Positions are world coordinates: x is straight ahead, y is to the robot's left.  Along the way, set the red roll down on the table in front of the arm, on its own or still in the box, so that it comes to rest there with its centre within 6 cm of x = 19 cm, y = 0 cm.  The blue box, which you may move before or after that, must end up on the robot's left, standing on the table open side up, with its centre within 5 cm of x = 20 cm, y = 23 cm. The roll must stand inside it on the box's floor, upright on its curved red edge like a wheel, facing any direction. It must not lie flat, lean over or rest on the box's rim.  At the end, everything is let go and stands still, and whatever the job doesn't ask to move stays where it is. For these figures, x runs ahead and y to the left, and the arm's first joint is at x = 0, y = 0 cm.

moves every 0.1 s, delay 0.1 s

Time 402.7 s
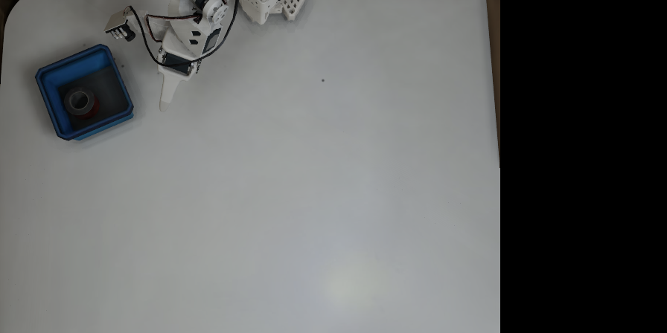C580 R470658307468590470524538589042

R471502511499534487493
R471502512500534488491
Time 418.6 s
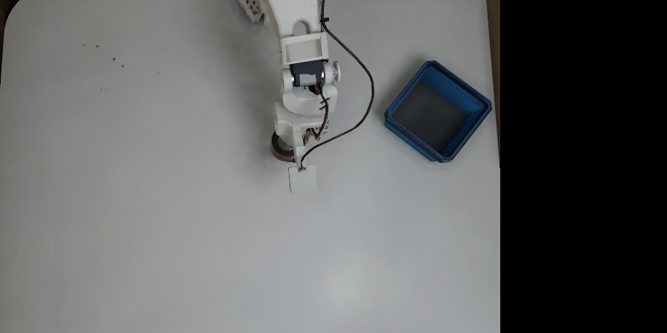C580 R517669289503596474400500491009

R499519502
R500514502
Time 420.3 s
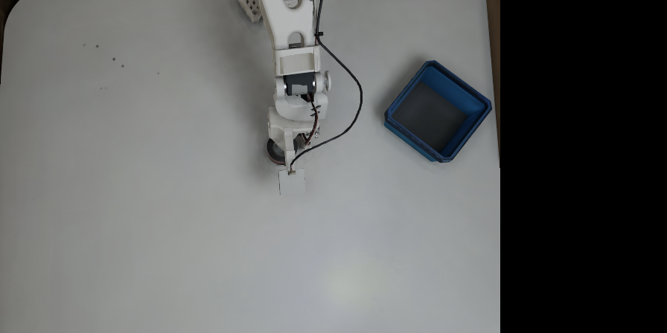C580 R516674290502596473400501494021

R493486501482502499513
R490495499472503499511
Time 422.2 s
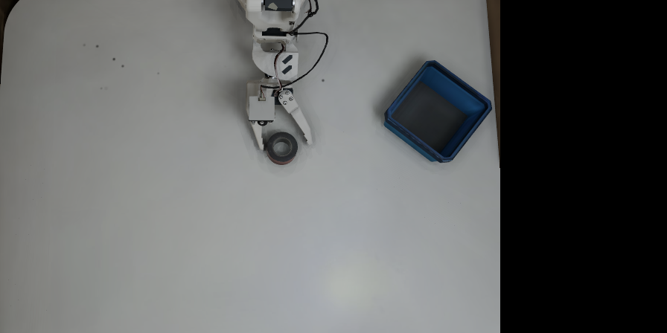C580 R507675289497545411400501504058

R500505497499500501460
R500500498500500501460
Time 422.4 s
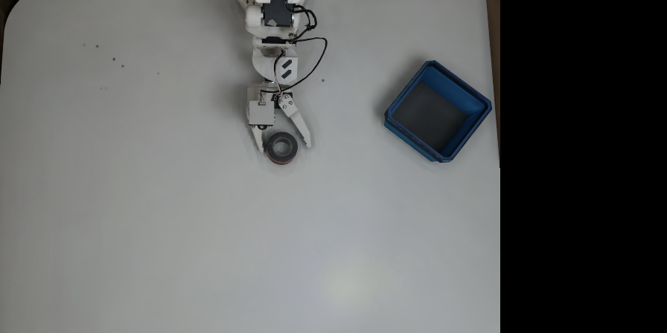C580 R507677288497545411400501504053

R500500499500500500460
R500499499499500500460
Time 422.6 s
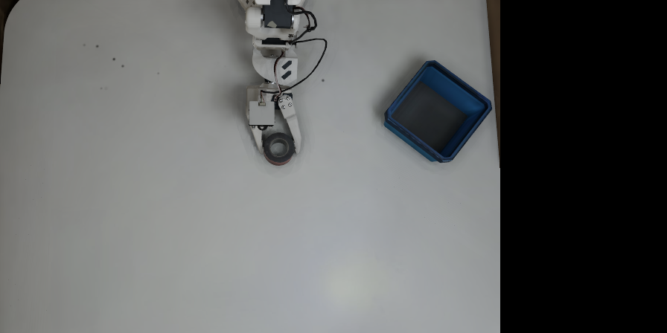C580 R507677288497545411400501504042

R500499499499500501460
R500499499499500501460
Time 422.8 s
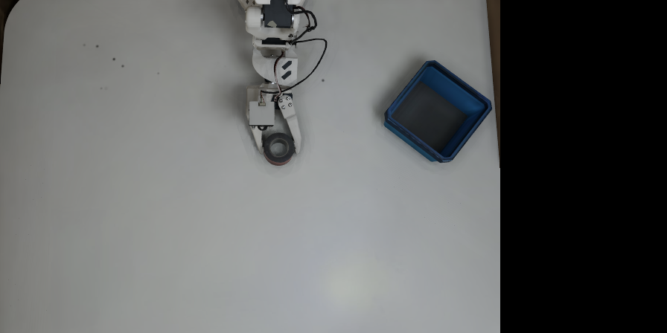C580 R507677288497545411400501504042

R500492498
R500485496
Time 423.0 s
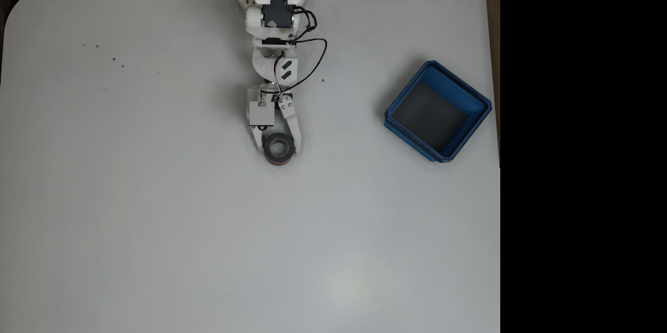C580 R507676288497544410400501504042

R500478495
R501475496
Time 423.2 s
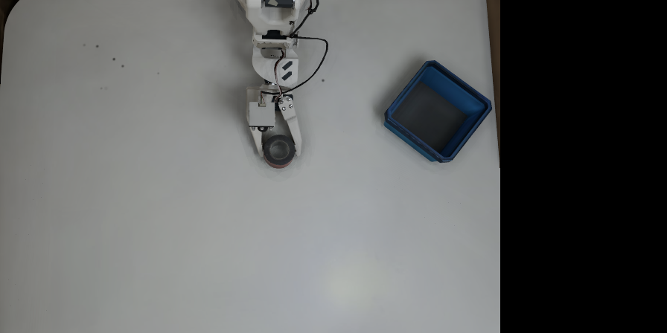C580 R507672286497543410400501504042

R501479497
R501486498
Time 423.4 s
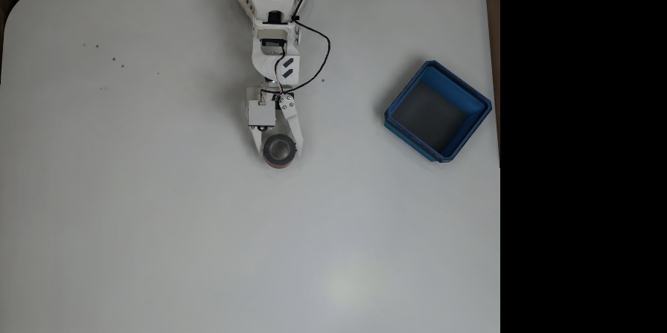C580 R507667285496543410400501504042

R500495500
R500498500
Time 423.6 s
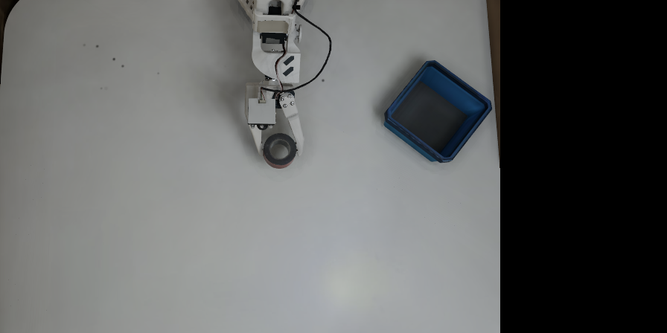C580 R507665285496543410400501504042

hold
hold
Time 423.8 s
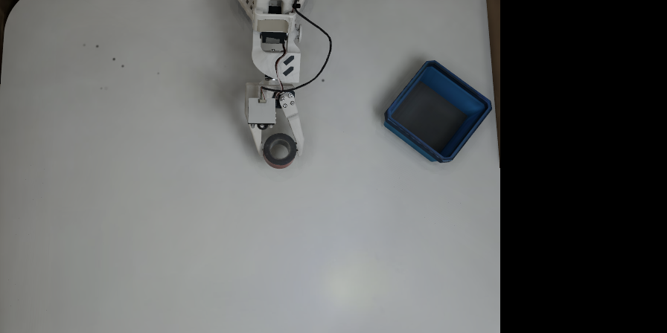C580 R507665285496543410400500504042

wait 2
R511497502503501488490
R520493503506503476490
R526490503507503471490
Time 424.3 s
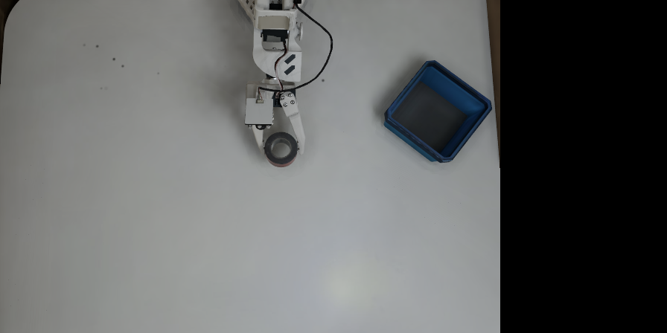C580 R509665286499547412401511507042

R528489503508504470490
R529488503510505470490
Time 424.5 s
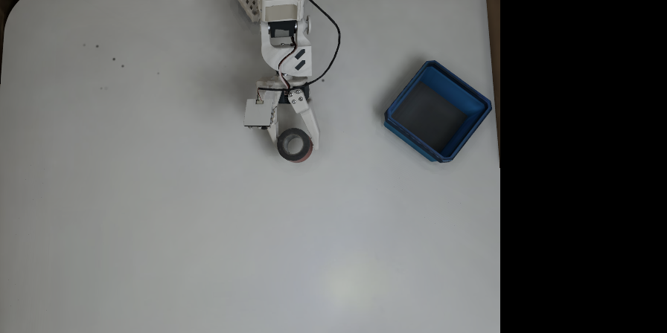C580 R514664287507553416406532513042

R529486501511506471490
R528487501512507473490
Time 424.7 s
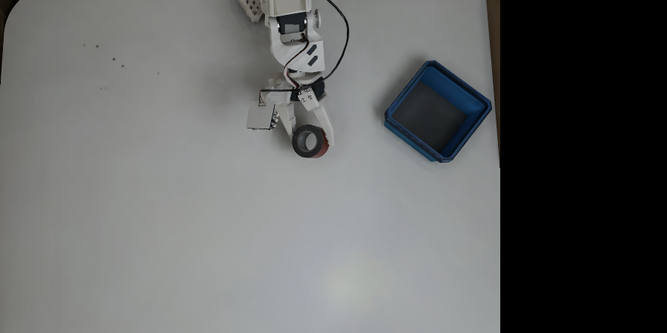C580 R520662288515559420416550521042

R528488502513508474490
R528488503514509475490
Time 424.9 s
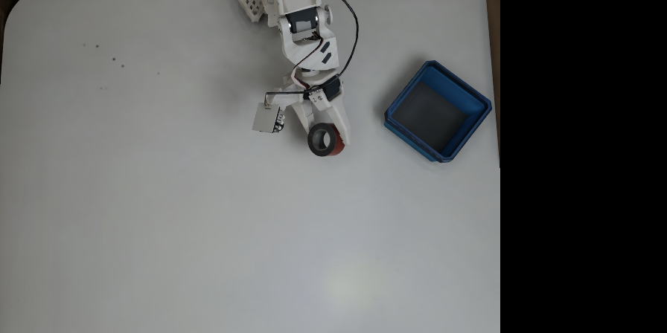C580 R526660289522563426429562533042

R528489504515510476490
R528492505517510478490
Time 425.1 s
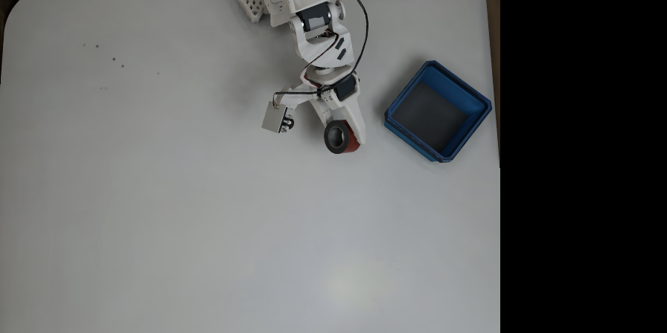C580 R531658290528566431445570545042

R527494506518511480490
R526495506518513481490
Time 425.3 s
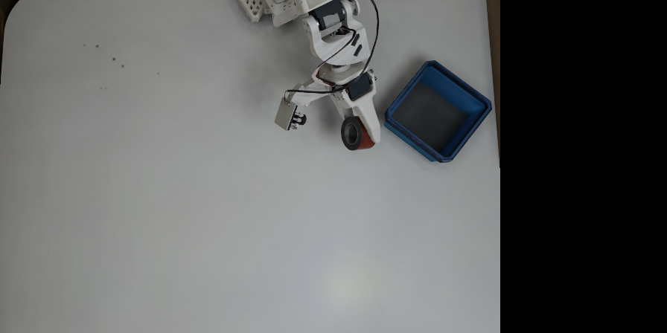C580 R537657291533570437461571559042

R526496507519514483490
R527497507520514485490
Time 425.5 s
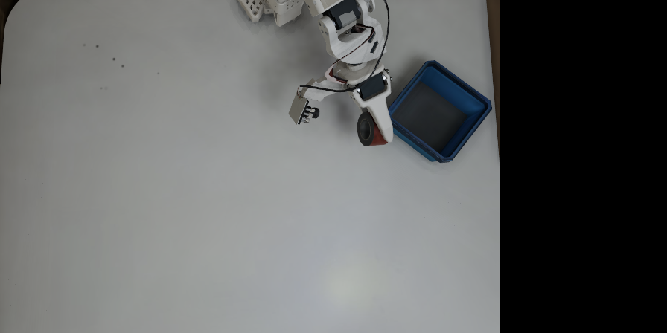C580 R542656292536574444477566572042

R527497508519515486490
R526499509520517487490
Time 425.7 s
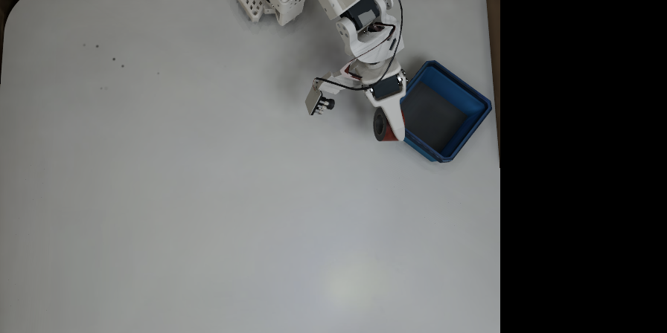C580 R547656294538578451493556583042

R525499509520518489490
R525500509519519490490
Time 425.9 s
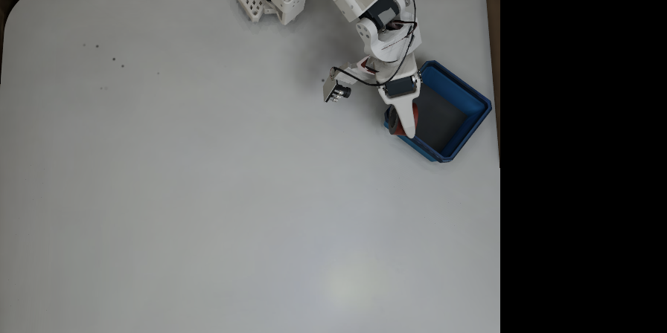C580 R552656296539582458510542590042

R525500510518520491490
R525501510519520493490
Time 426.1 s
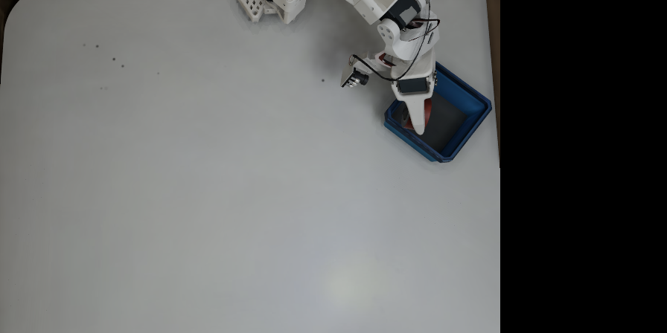C580 R557657298539585464526528592042

R525501510518521494490
R521500508514518496490
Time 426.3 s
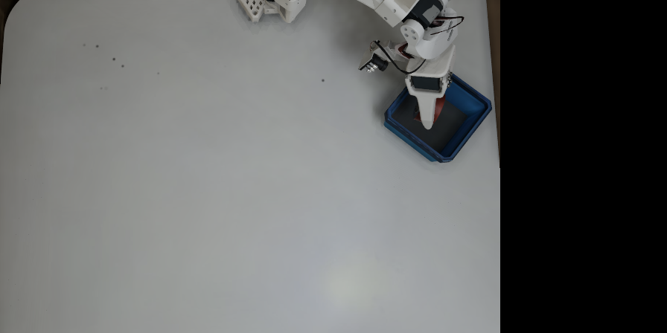C580 R562657300537588470542513590042

R517500507511515497490
R510500503505508498490
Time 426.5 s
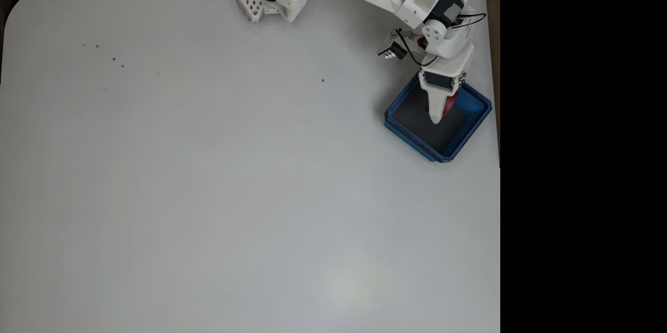C580 R566658302535590474554503584042

R504499501
hold
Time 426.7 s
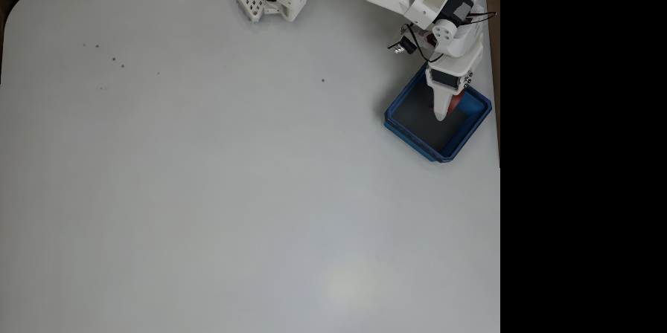C580 R567658302535590475557500582042

hold
R501509500
R502519500
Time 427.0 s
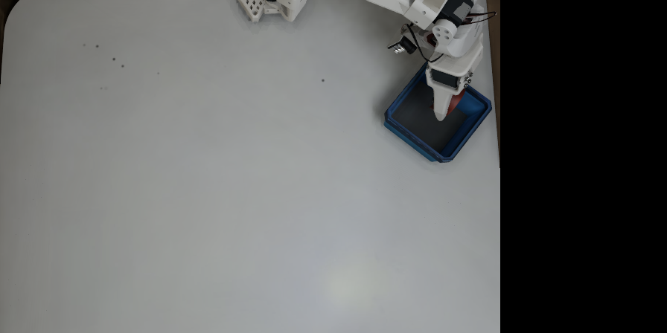C580 R567658302536590475557500582042

R501526501
R500529501
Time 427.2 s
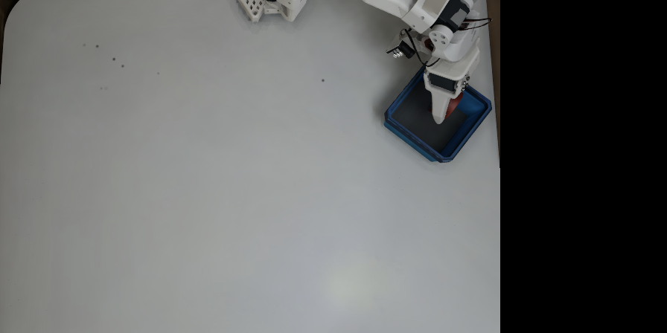C580 R568662302536590475557500582042

R500525501
R499522502501501500490
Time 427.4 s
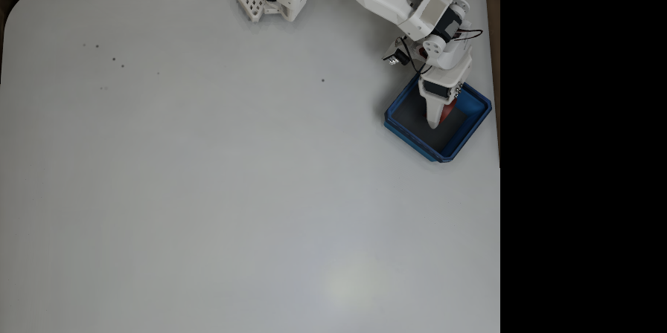C580 R568667302536590475557501582042

R500515501
R499512502
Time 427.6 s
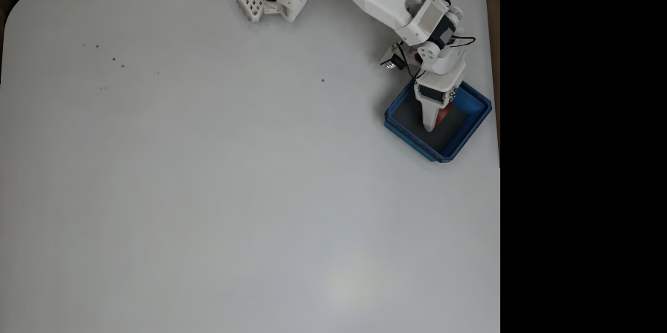C580 R568671302536590474557500582042

R500506501501501500514
R500504501501501501510
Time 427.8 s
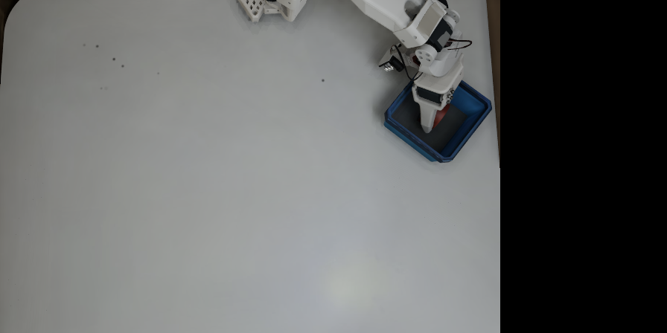C580 R568672302536589474557500582042

R499504502501500501507
R500502501
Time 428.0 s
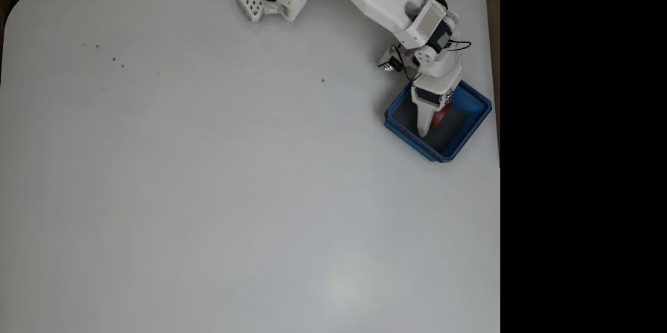C580 R568673302535590475558500582051

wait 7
R500493502
R500487504
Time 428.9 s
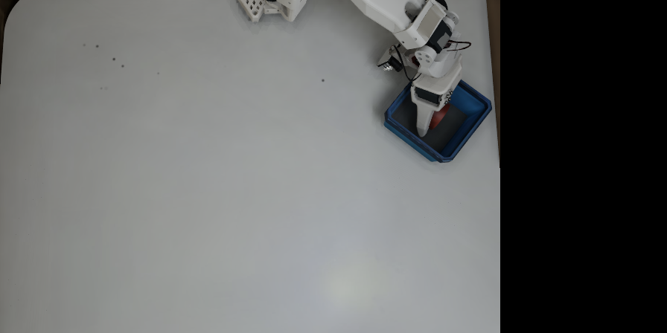C580 R568673302535590475558500582051

R499476503
R497469502
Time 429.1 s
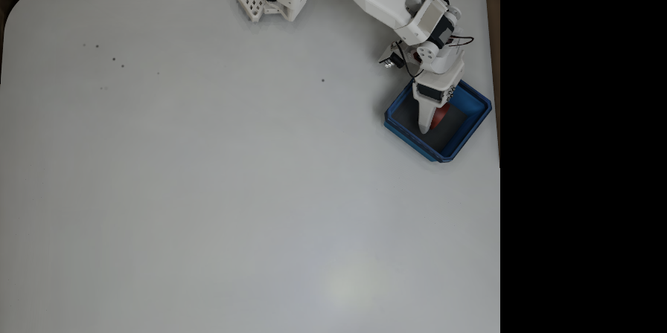C580 R567671303535591476557500582051

R494463504498499497500
R490462507497499496500
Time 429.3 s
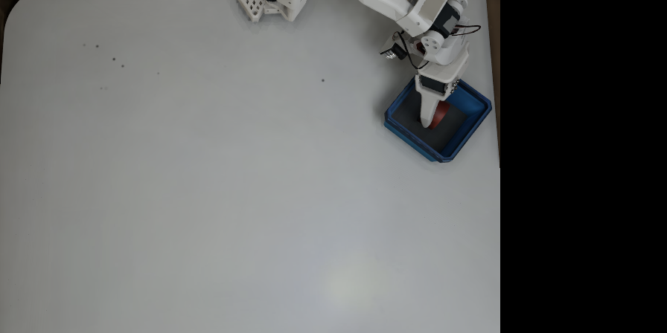C580 R567664304535590476558500582051

R482468513497499495500
R475475518497499495500
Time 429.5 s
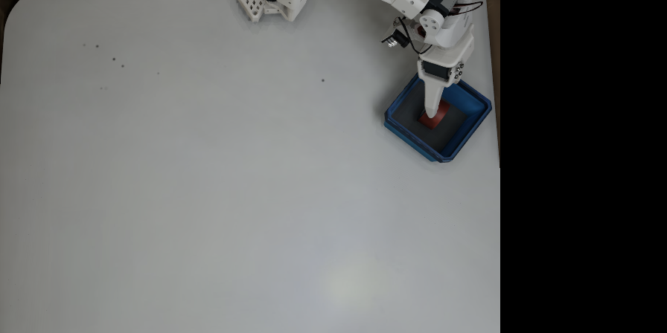C580 R564656305540588473557499582051

R479484515498499496500
R486490510498499498500
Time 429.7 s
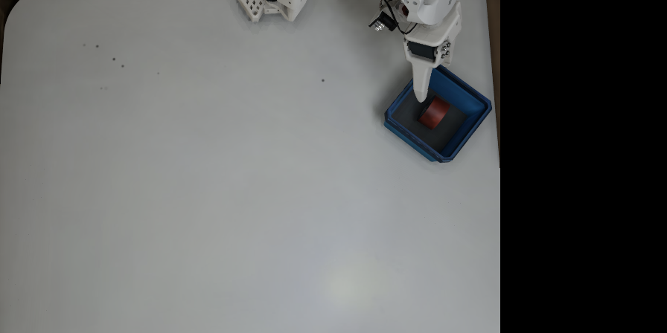C580 R560651309543585471557499582051

R492496506
R497499502
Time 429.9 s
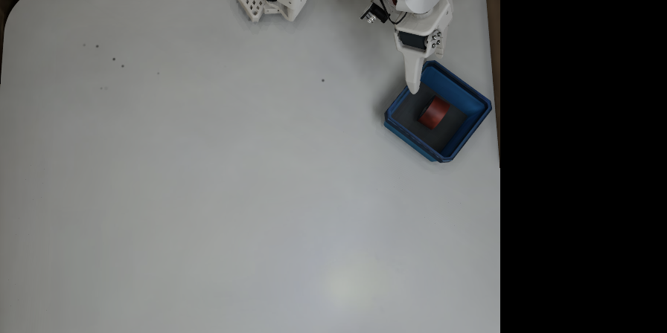C580 R558649311545584470557499582051

R498501501
hold
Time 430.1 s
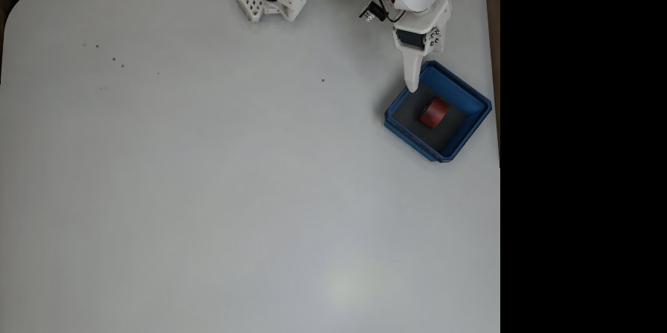C580 R557649311544585470557499582051

hold
hold
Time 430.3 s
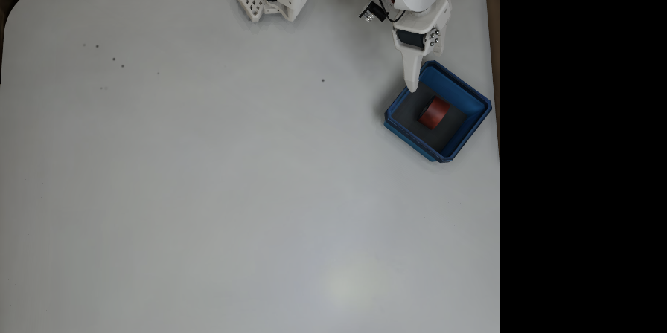C580 R557649311545584470557499582051

hold
hold
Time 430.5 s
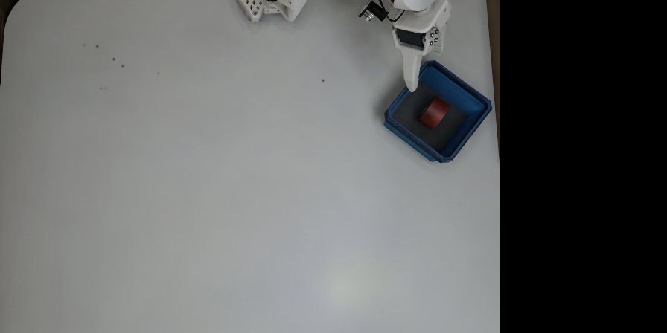C580 R557649311544585470557499582051

hold
hold
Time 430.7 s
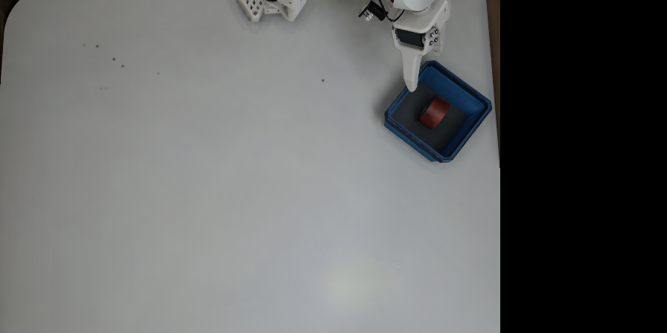C580 R557649311544585470557499582051

hold
hold
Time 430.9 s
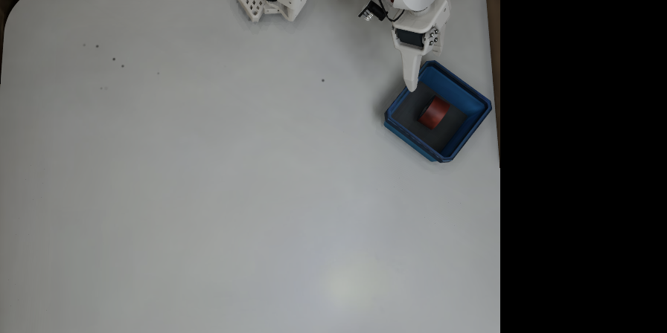C580 R557649311544585470557499582051

hold
hold
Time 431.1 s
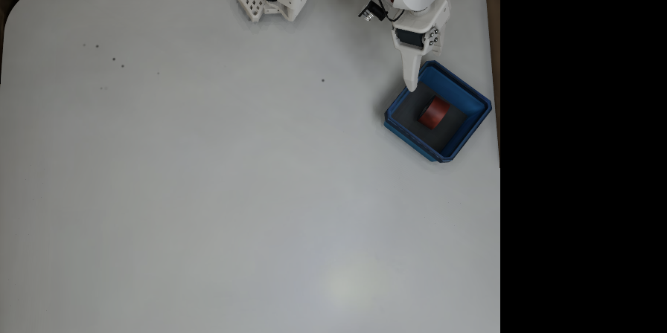C580 R557649311544585470557499582051

hold
hold
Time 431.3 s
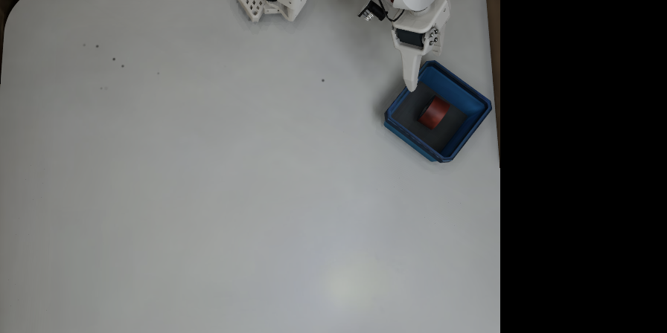C580 R557649311544585470557499582051

done
